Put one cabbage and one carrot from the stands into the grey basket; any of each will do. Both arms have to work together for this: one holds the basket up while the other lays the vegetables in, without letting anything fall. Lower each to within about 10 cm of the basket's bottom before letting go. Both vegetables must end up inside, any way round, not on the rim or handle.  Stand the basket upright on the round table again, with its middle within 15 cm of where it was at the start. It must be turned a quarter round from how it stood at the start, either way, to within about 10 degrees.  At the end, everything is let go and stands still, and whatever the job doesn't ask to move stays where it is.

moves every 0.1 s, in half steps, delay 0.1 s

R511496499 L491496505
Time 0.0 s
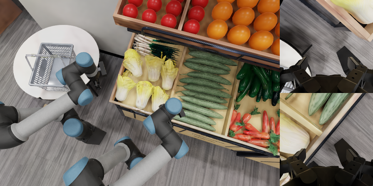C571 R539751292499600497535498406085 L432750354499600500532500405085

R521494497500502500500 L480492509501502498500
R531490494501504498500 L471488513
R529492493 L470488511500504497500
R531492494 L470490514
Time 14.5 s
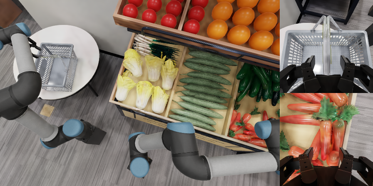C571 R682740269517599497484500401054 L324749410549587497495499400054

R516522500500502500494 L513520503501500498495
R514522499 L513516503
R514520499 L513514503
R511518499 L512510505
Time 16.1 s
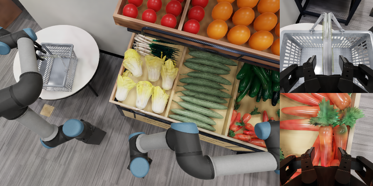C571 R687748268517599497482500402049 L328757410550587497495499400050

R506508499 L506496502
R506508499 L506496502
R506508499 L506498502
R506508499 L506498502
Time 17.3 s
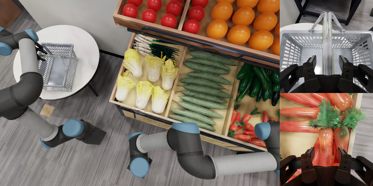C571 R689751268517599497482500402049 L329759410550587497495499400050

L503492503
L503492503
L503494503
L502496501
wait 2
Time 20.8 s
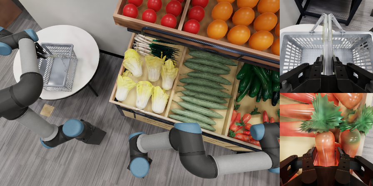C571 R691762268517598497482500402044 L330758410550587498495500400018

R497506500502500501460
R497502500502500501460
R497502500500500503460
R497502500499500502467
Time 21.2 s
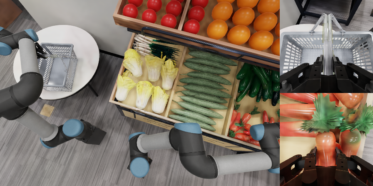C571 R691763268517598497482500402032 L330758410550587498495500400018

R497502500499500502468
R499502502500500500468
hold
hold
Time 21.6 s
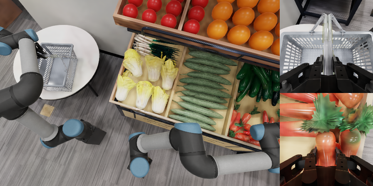C571 R691763268517599497482500402032 L330758410550587498495500400018

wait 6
R499462502 L500472500
R496426502 L500444500
R488400505 L505424497500502500490
R479400506 L511426493500506500490
R459408515500494497490 L526430485500512500490
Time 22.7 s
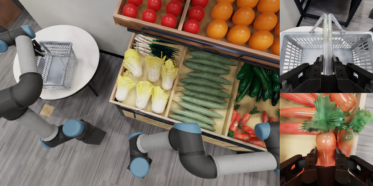C571 R689750269516599497482500402031 L330748409550586496494500400018

R441416521500490497490 L534432481502516501490
R442442520500488497490 L534452481502514501490
R457464514501492498490 L523468488502512501490
R468480510 L518482491500508500490
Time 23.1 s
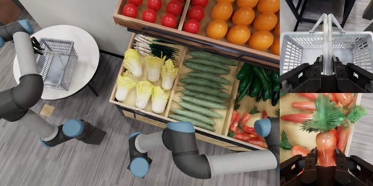C571 R680740272516599498488500401031 L335740406550586492486499401018

R470480511501496498490 L518480491502508501490
R470480511498494499490 L519480490502508501490
R471480510498494499490 L519480490502508501490
R470482509500494497490 L519484490500508500490
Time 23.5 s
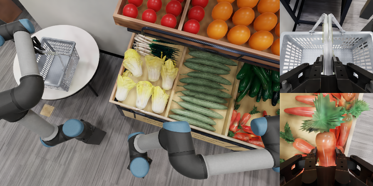C571 R675738274516599498491499400031 L338738405549587490481499402018

R471482507 L518484491500508500490
R470482509501494498490 L519484490500510500490
R471482510 L520482488502510501490
R468482510500494500490 L520482488503510500490
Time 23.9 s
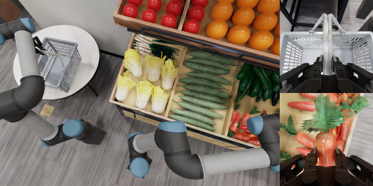C571 R670736276516599499494500400031 L341736403549586487475499403018

R470482511500494497490 L520484488503508500490
R468482510500494497490 L520486488500510500490
R468484510500494497490 L523486488500510500490
R468482510 L523484488500510500490
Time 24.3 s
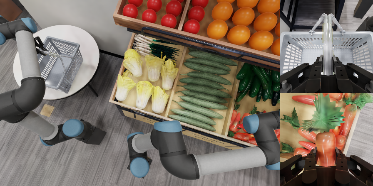C571 R664734278517599499497500400031 L345734401548586484470499405018

R468482510500494500490 L523484488502508501490
R479486506 L516488490502506501490
R479486506501494498490 L516490490500508500490
R476486507 L516490490500508500490
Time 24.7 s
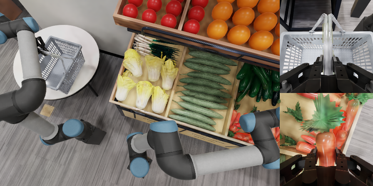C571 R660733280516599500499500400031 L347732399547587483466500406018

R468484510500494497490 L521486487500510500490
R468484510 L521486487502510501490
R468484510498494499490 L521486487501510498490
R468484510501494498490 L521486487500510500490
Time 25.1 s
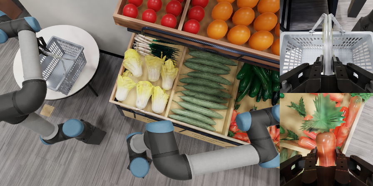C571 R655731282517599500502500400031 L351730398546587480460500408018

R468484510501492498490 L521486487500510500490
R468484510501494498490 L521486487502510501490
R479488506 L515490491503506500490
R479490506500496500490 L516490490500506500490
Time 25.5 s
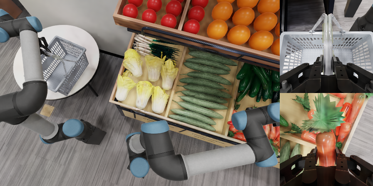C571 R650729284516599501506500400031 L354729396545587478455500411018

R475490508500494500490 L517488488500508500490
R468488510501492498490 L521486487500510500490
R467488512500494497490 L520486488500510500490
R468488510500494497490 L523486488500510500490
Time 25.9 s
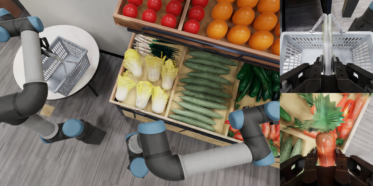C571 R645729285516599502509500400031 L357727394544586475451500413018

R467486512498494499490 L521486487500510500490
R468488510500492500490 L521484487503510500490
R467488512501492498490 L521486487502510501490
R479492506 L515490491502506501490
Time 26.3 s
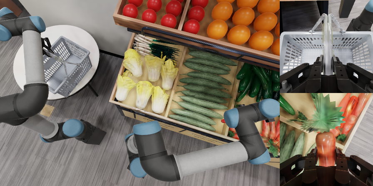C571 R640727287516599502514500401031 L361725392542587473446500416018

R478492508501496498490 L515492491500506500490
R477492509500494500490 L515490489500506500490
R467492512500492500490 L523488485500510500490
R467492512500492500490 L523488485500510500490
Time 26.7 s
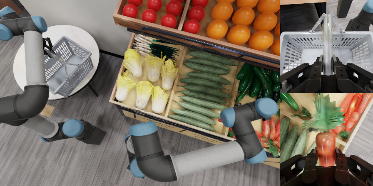C571 R635727289516599503517500401031 L363724390541587471443500418018

R467492512501492498490 L521488487500510500490
R469492513501492498490 L520488485500510500490
R470494511501490498490 L520486485500510500490
R470492511500492500490 L521486487500510500490
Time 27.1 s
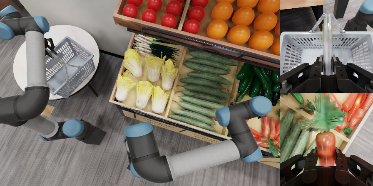C571 R630727291515599504522501402031 L367722388539587468438500422018

R478494508500494500490 L515490491500506500490
R477494509501494498490 L515490491500506500490
R474496510501494498490 L516488490501508498490
R467494512501492498490 L521486487503510500490
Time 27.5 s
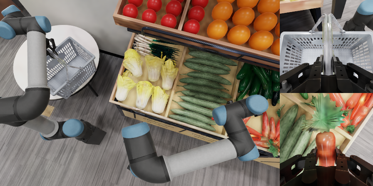C571 R626726293515599505526501403031 L370721387538586466434499425018

R468492510500492500490 L521486487502510501490
R467494512500490500490 L520486485502510501490
R467494512501490498490 L521486487500510500490
R469494513501492498490 L520486488501510498490
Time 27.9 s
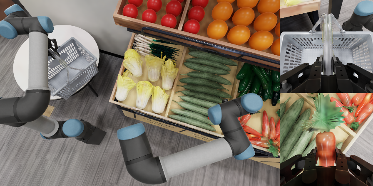C571 R620726296514599506531501405031 L373719384536587465430500429018

R469494513501492498490 L520486488500510500490
R478494508 L513488490500506500490
R476496507500494500490 L515488489502506501490
R475494508500494500490 L516488490502506501490
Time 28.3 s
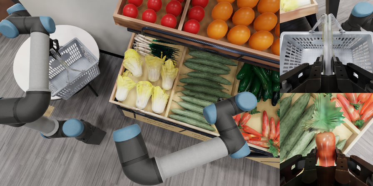C571 R616726297514599506534501406031 L376718383534586463427499432018

R469494513501492498490 L521486487502510501490
R469494513501490498490 L520486488500510500490
R469494513501490498490 L521486487501510498490
R467494512500490500490 L520486488501510498490
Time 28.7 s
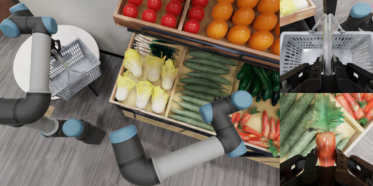C571 R610726300513599507539502408031 L379716381532586461423499436018

R467494512501492498490 L521486487501510498490
R468496510500492500490 L519486487500510500490
R478496508 L513488490502506501490
R481496508500494500490 L513488490502506501490
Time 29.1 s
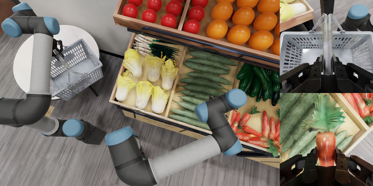C571 R605725302512599508543502410031 L383715379530586459420500440018

R481494508 L513490490502506501490
R475494508501494498490 L516490490500508500490
R476496507501494498490 L514490493500506500490
R479496506501494498490 L512490492501506498490
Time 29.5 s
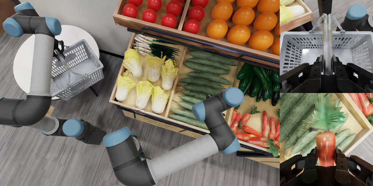C571 R601725303512599509546502411031 L385713378528586458418499443018

R482496506 L512490492
R485494506501496498490 L511490493501506498490
R486496504 L511492493
R488496505500496500490 L508494494
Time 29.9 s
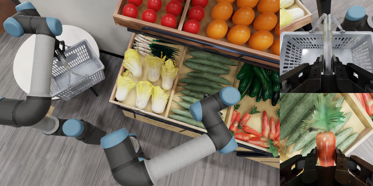C571 R599725304512599509548503412031 L387712377527586458416500446018

R486496504 L508494494500504500490
R489496504500496500490 L507494495
R490496502 L507494495
R493496502 L505496497
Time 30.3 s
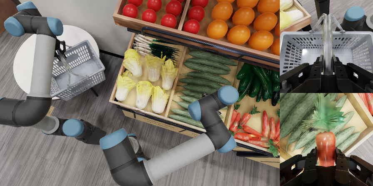C571 R597725305511599509550503413031 L388712376527586457415500447018

R492496501501498498490 L507496495502502501490
R492496501 L507496495
R492496501 L505496497500504500490
R493496502 L505496497
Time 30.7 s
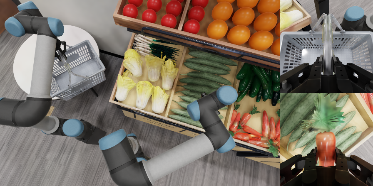C571 R596725306511599510550503414031 L388711375526587457414500448018

R494496501501498498490 L505496497
R494496501 L505496497
R494496501 L504496498
R494496501500498500490 L505496497500502500490
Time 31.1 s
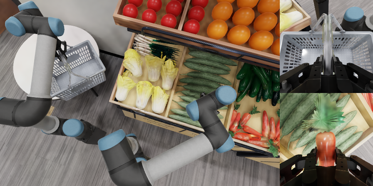C571 R595725306511599510551503414031 L389711375526586457414500449018

R494496501 L505496497
R496496502 L504496495
R496496502 L503496497502502501490
R495496503501498498490 L503496497
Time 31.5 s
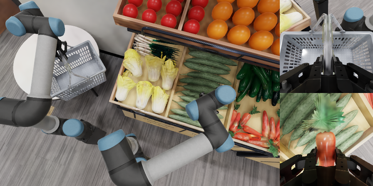C571 R594725306510599510552503414031 L390711375525586456414500450018

R496496502 L504496498
R497496500 L501498498
R500496497
R500496497
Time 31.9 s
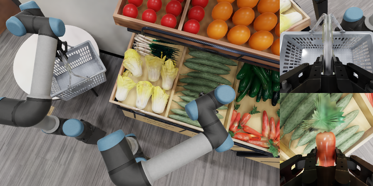C571 R593725307510599510552503415031 L390711375524587456413499450018

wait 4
R491500505500496500490
R478500511
R469498513500492500490
R469498513500492500490
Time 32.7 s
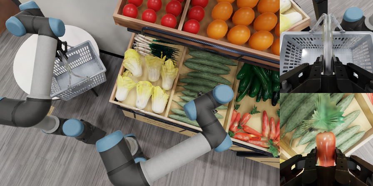C571 R590724308511599511554503416031 L390710374524587457413500450018

R469498513500490500490
R467500515500492500490
R466500513500492503490
R466500513500492503490
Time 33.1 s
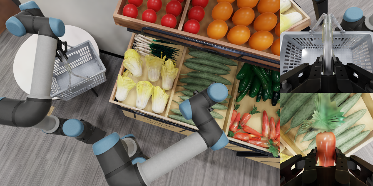C571 R585724310510599511559503419031 L390710374524587457413500450018

R477500509499494502490
R477500509500494500490
R477500509500494500490
R469500513502492501490
